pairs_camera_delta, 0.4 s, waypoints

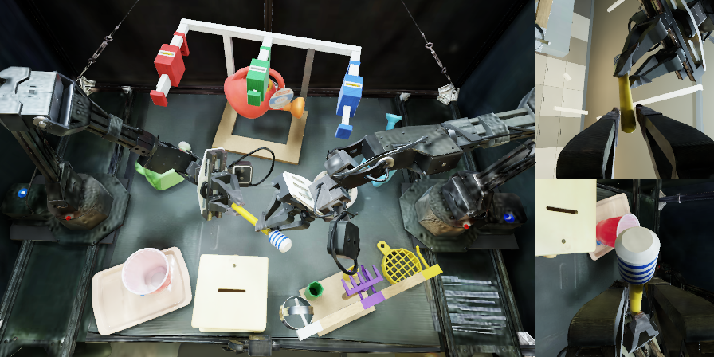R -6 82 553, -74 56 37, -61 -32 -73, 12. L -56 52 607, 64 39 -66, 13 -91 -40, 13. Camera 840, 2 -45 -89

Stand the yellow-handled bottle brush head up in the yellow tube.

R: position x=+1 y=+1 z=+0 rotation rx=+0.0 ry=+0.1 rz=+0.0 grip=-12 | L: position x=-1 y=-1 z=+2 rotation rx=+0.0 ry=-0.1 rz=+0.0 grip=+14
